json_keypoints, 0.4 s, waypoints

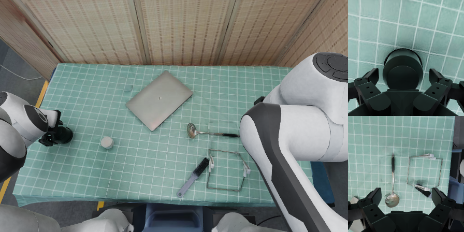R 334 -259 318, 1 0 -100, -100 2 -1, 85. L 381 543 60, -1 0 -100, -100 -6 1, 85. Camera 142 -15 887, 38 3 -93, 3 -100 -2
{"right": {"points": [332.7, -258.8, 438.2, 386.2, -260.2, 318.6, 281.3, -258.0, 317.7]}, "left": {"points": [382.7, 542.8, 180.2, 329.0, 540.0, 60.8, 433.8, 546.2, 59.7]}}

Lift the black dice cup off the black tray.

{"left": {"points": [383.5, 543.8, 157.0, 330.4, 541.2, 37.3, 435.1, 547.6, 36.7]}}
